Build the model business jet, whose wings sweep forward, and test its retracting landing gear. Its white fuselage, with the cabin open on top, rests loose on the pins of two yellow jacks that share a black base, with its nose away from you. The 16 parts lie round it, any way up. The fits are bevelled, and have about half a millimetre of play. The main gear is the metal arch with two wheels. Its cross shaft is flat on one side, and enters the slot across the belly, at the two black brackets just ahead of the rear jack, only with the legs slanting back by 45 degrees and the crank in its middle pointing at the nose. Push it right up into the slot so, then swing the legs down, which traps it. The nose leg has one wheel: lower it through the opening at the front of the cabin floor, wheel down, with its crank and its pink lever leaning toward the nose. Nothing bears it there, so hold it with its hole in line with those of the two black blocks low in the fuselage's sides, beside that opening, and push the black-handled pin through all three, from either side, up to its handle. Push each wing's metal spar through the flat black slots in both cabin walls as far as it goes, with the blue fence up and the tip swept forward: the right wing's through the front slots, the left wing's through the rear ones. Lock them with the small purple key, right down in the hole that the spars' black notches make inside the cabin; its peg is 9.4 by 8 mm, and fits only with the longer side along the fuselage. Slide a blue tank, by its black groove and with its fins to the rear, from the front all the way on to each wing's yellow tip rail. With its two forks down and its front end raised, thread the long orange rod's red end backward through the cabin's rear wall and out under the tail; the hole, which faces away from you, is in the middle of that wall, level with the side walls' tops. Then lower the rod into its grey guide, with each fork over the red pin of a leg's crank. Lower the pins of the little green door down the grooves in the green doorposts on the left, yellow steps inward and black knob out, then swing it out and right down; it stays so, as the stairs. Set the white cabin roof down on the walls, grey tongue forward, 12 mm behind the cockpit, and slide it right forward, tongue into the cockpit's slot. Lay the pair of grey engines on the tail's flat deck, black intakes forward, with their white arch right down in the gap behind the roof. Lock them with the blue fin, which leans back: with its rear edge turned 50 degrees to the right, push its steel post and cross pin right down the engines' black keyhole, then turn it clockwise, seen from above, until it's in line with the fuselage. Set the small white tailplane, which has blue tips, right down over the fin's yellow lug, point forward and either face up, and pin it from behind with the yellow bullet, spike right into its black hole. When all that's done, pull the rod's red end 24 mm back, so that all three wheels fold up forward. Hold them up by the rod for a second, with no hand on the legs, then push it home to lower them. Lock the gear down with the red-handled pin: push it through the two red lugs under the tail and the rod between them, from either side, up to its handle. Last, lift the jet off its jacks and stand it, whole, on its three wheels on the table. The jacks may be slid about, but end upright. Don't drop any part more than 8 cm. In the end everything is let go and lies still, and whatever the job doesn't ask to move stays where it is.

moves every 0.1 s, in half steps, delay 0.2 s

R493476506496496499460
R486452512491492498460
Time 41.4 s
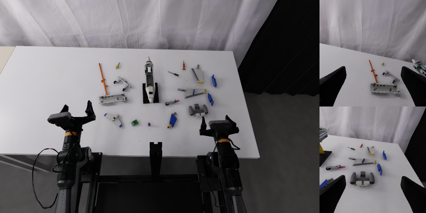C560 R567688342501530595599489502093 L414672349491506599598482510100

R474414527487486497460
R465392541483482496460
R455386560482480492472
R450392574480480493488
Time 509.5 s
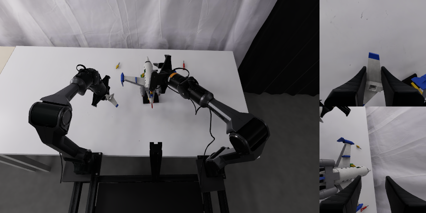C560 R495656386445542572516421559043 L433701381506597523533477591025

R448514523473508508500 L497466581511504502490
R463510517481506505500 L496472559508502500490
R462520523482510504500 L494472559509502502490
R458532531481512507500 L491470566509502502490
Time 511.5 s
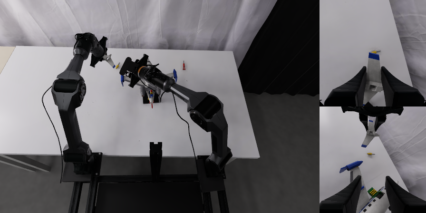C560 R469675403453557568545449574043 L425686436504587550540453579025

L552458518511484479490
L570470483504482474490
L582478458499484471490
L564474466501490479490
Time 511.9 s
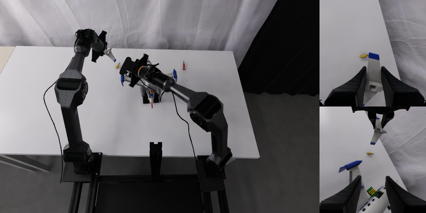C560 R470675403454557568545449573043 L429684438506585552531449580025

L559472461501488479490
L559474453501486479490
L564478441498484476490
L553476456501488479490
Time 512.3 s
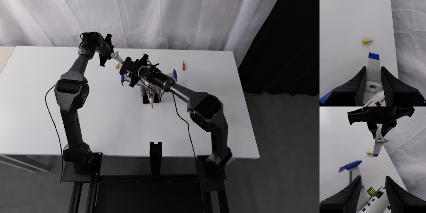C560 R470675403454557568545449573043 L438684431511586550520449584025

L549478455500488482490
L545480454500488482490
L544482452500488482490
L541480457500488484490
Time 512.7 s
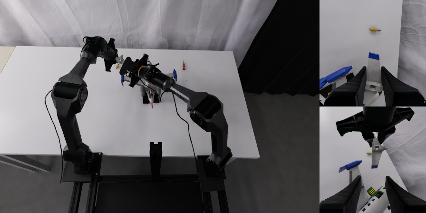C560 R470675403454557568545449573043 L446684421516587547509451587025

L534480469501490485490
L527480475501492487490
L523480478502494489490
L520480481502494491490
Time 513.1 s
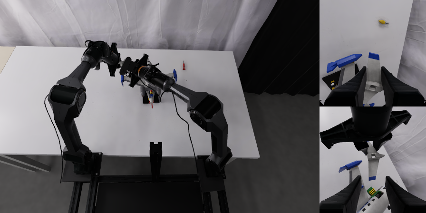C560 R470675403454557568545449573043 L450684416518587546502453588025

L519480483502494493490
L519480485504496493490
L519482485504496493490
L517482486504496493490
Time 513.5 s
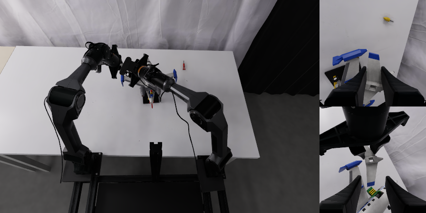C560 R470675403454557568545449573043 L452684413520587545498455589025

L516480488502496493490
L513480493505498495490
L510478498505498495490
L510480498505500495490
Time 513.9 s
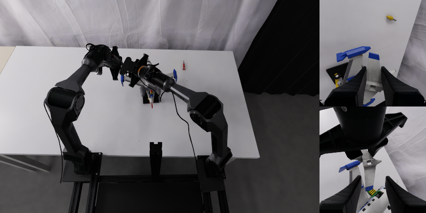C560 R470675403454557568545449573043 L453684411520587545496455589025

L510478500505500497490
L508480500
L506482501
L504488501
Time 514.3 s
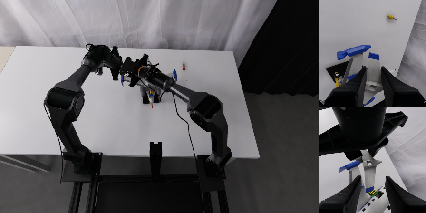C560 R470675403454557568545449573043 L454683410521587545496454589025

L502494501
hold
hold
hold
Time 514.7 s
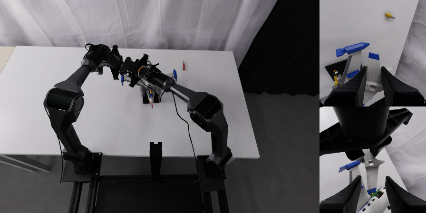C560 R470675403454557568545449573043 L455682410522586546495453588025

R496506507
R491512514
R493512512
R492512510498500500500
R491510513
R491508514
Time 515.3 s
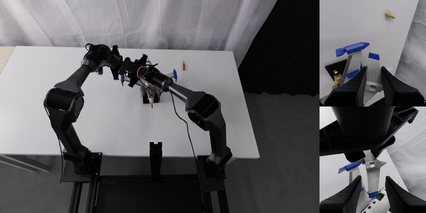C560 R468677404454558568544449574043 L455682410522586546495453588025

R496506509
R498506509
R497506511
R495510514500502500500
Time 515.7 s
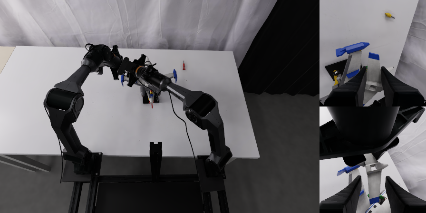C560 R467678406454558567544449574043 L455682410522586546495453588025

R497510513
R500506510
R504500507
R503498505
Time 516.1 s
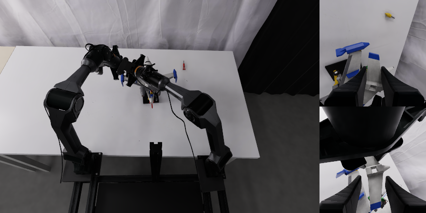C560 R465680407454558567545449574043 L455682411522586547495453588025

R505498503
R505500503
R505500503
R505500503
R505500503
R505500503
hold
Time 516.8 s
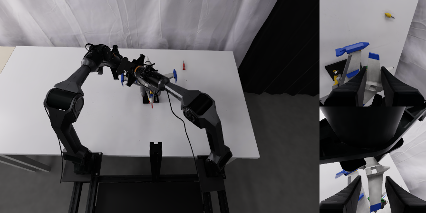C560 R466680408454558568545449574043 L455682411522586547495453588025

hold
hold
hold
R500500498500500498460
R500500498500500498460
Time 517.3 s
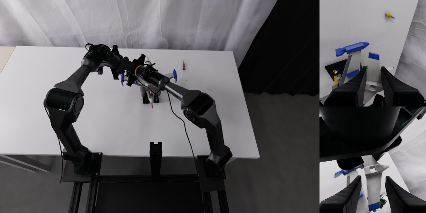C560 R466680408454558568545449573036 L455682411522586547495453588025

R498500499500500500471
R498500499500498500474
R498500499500498500474
R498500499500500500474
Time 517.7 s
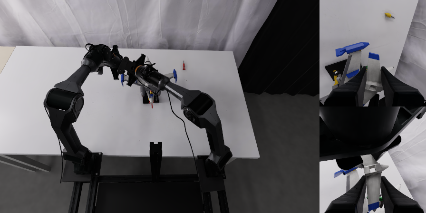C560 R466680408455558568545449573026 L455682411522586547496453588026

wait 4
L500500500500500500514
L500500500500500500510
L500500500500500500508
hold
hold
hold
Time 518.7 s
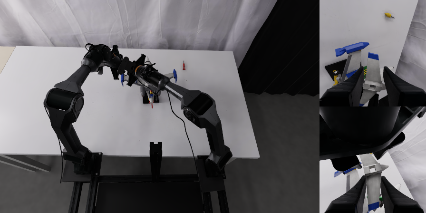C560 R466680408455558568545449573026 L455682411522586547495453588034

L494484491
L490470484
L486460477
L485456471
L486474477
L488490484
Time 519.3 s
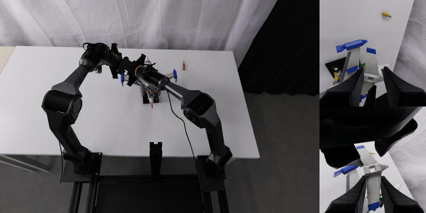C560 R466680408455558568545449573026 L454676408522585548496451587034

L489502490
L490506494494498501500
L490506494
L493504496
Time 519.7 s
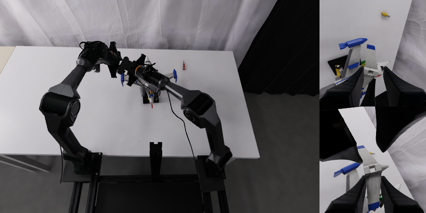C560 R466680408455558568545449573026 L454674407522585548496452588034

L495504497
hold
hold
hold
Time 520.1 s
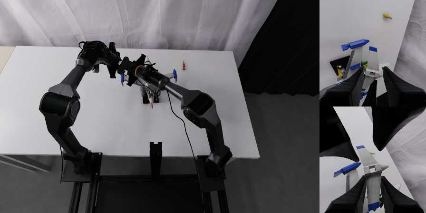C560 R466680408455558568545449573026 L453674407522586547495453588034

hold
L477502499
L452500499
L430500498
L420500494500504502500
L442482498509516510500
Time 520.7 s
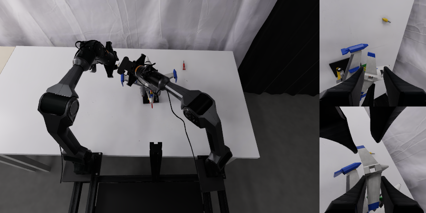C560 R466680408455558568545449573026 L444673407521585548493453588034

L466462504515528519500
L492446508521536526500
L503434512525538529500
L507428511526538531500
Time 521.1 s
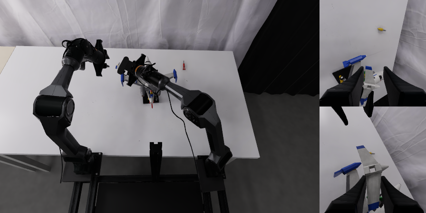C560 R466680408455558568545449573026 L438668409520583551508446584034

L509428510526536533500
L512428507526536533500
L512426507527536535500
L511424503527536535500
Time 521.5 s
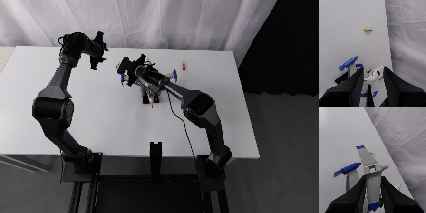C560 R466680408455558568545449573026 L438658411518579559529439574034

L511422502527534537500
L510422500525532537500
L510420500525532537500
L507420496526532539500
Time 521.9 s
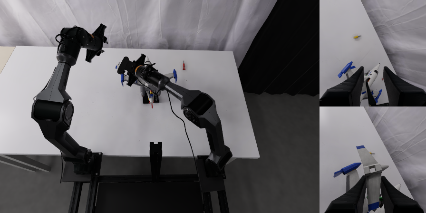C560 R466680408455558568545449573026 L439644412515572567554437556034

L507418494528530539500
L508416490528528541500
L507414486528528541500
L513412478528526539500
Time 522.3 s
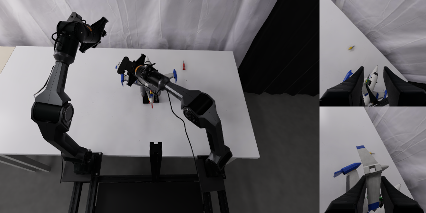C560 R466680408455558568545449573026 L439631411512565575573443537034

L518412473527526537500
L518434479521520528500
L533446474517516519500
L550452467515516511500
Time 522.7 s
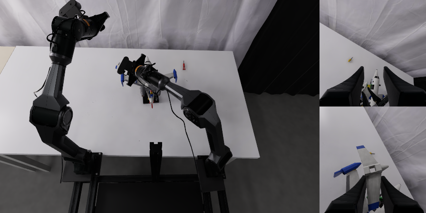C560 R466680408455558568545449573026 L440619409511557581585452522034

L564448460516518506500
L548458468513514503500
L552472467509510494500
L563484462505508486500
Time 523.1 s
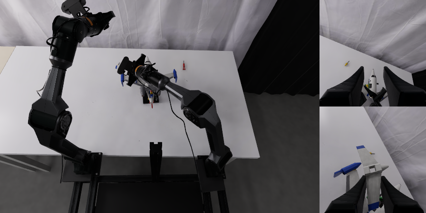C560 R466680408455558568545449573026 L449612403517551584588455510034

L578490457501508479500
L560496469502506483500
L560498467500508482500
L564498460499508480500
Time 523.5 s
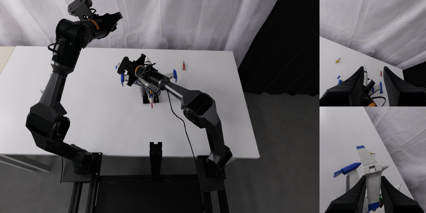C560 R466680408455558568545449573026 L459610396524550583584446508034

L575496451498510476500
L559494461501508479500
R503486503499502502490 L556494458499508480500
R508472508497504505490 L560496451499508478500
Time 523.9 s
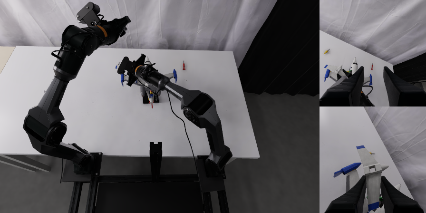C560 R466680408455558568545449573026 L468610390532549581578438506034

R511462510498508507490 L568498442496510474500
R514474507495508505490 L553496456499508478500
R523460509494510508490 L550496453497508478500
R529440511493514512490 L554496444494510477500
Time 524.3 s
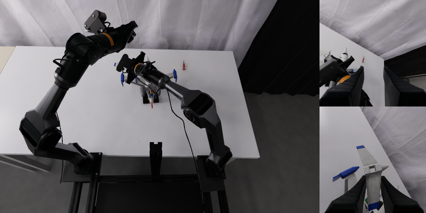C560 R465676409454556569548450573026 L476610381541547579570429506034

R534422514493516514490 L560498434493512473500
R529432509495512512490 L548498450495510479500
R530428503493512514490 L543498448495510481500
R531424499491512514490 L545500440493514479500
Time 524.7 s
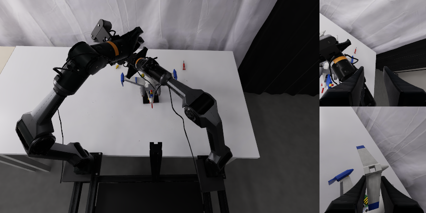C560 R469666412455554571556456570026 L485611371550545574560420507034

R534414498490512517490 L550502426490516476500
R528434497493508514490 L539500447493512481500
R529434493493508514490 L541508449494514483500
R530430489493506514490 L549516445492518485500
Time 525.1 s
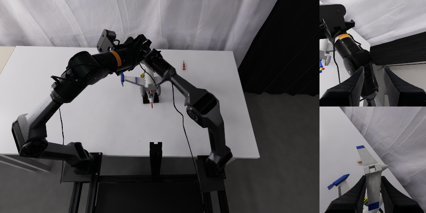C560 R472654412454553572564463568026 L491611361559543568551415509034

R534420486492506516490 L558522433492522483500
R528432487493504514490 L547516448495518487500
R526432481493504514490 L548522453495520489500
R529430476493502514490 L555532456496524491500
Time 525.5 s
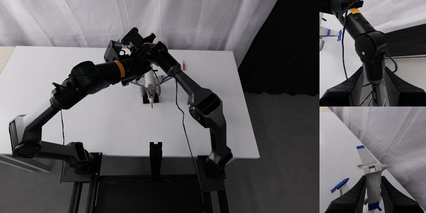C560 R475644411453551572569470566026 L497615352568542560546412510034

R532422472491502514490 L564542448496528491500
R527434475493500512490 L553534456497524495500
R533440465492496510490 L552538461499524494500
R539446456492494508490 L553546463501526496500
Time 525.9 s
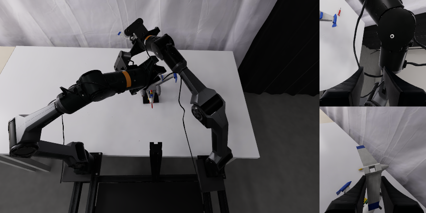C560 R478634409450549571571477566026 L504621347575542551544411509034

R543444447490492509490 L560560459499530496500
R534454455491494506490 L549546466501524496500
R539470447490490502490 L546552468499520494500
R547482439489488498490 L544564471498518492500
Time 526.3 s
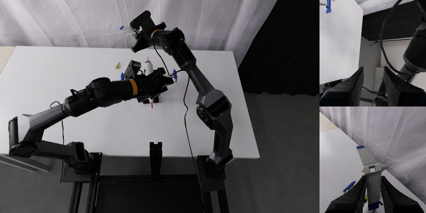C560 R483625403446549568571484569026 L511629341582541540543410505034

R555486431487486497490 L548578468498520490500
R542490443489488497490 L539562474498516492500
R537508442488484495490 L531564484498510492500
R534528436488480493490 L522574491500506490500
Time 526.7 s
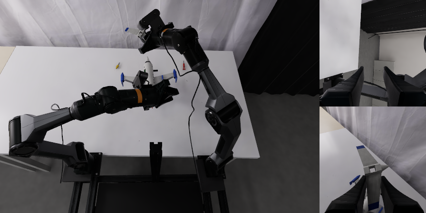C560 R490621394442552563567487573026 L516640337586539533540408505034

R538540427485476489490 L519588493500502490500
R527528442488480493490 L516570496500502492500
R517538453490478492490 L503566505501494494500
R511552460489476490490 L491568514503490495500
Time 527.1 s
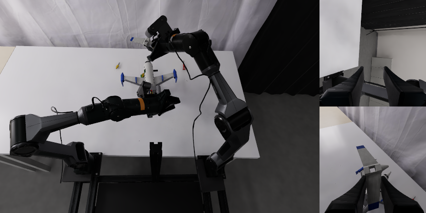C560 R495626386439558554560489579026 L517651337588537531536407506034

R510568463488474486490 L482580521503484497500
R507554470491478490490 L486562518504488499500
R505556470492478492490 L477560526506482501500
R505562468490474492490 L468562530507480502500
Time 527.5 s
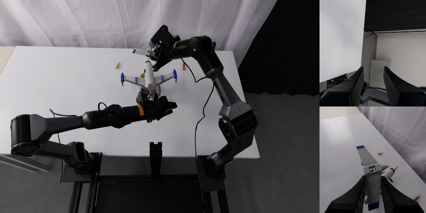C560 R497636382437565543549489587026 L514662339586534537534406509034

R504572466490472492490 L458572533510478506500
R504556472492478494490 L467560524508482506500
R503558468491476496490 L461556526511482510500
R504564464491474498490 L453556528511480512500
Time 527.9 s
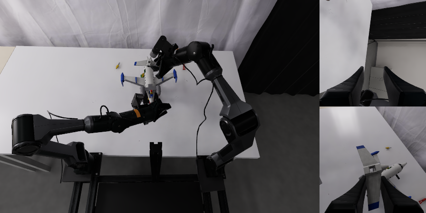C560 R497647379436570533538491592026 L508671343581535547534407511034

R506576457489470498490 L444566532512478514500
R504552466492476500490 L458550522509484510500
R504544466495480503490 L467538516509488510500
R504540466495480503490 L471530515508488508500
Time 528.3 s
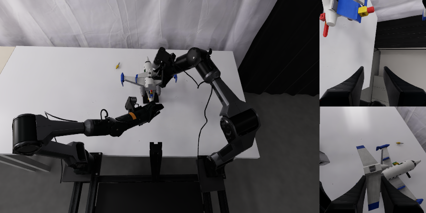C560 R498657375434572522527495596026 L501678347575537556537408512034

R504544466493480504490 L470530513509490510500
R503536470495484505490 L474530510508492508500
R504526474495488505490 L481526507506494509500
R502522481495490505490 L489518505506496507500
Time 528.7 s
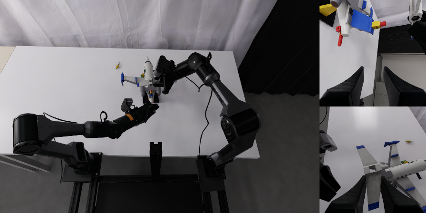C560 R499664372432572514518497598026 L497681349570537560538408512034

R501516487497494505490 L494514501505498505500
R500514490 L496512501503500505500
R500516492 L496512501503500505500
R500516492 L498512499503500505500
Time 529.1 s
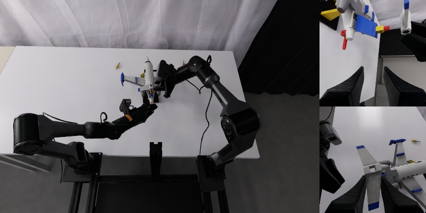C560 R499668370432572511515499599026 L496681350569537562539408511034

R501516494 L498512499503500505500
R501514494 L498510500
R499508494 L498506500
R499504494
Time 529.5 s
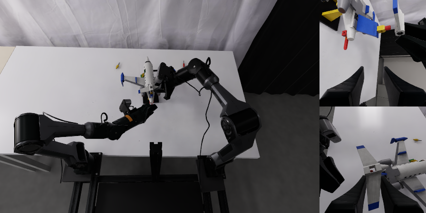C560 R500671369431572511514499599026 L496683350569538562540409511034

R499500494
R498500492
R498502492
R501500494
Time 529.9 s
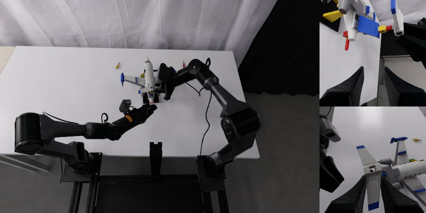C560 R499671370431572511515499599026 L496683350568538563541409510034

R501498496
hold
R501500496
hold
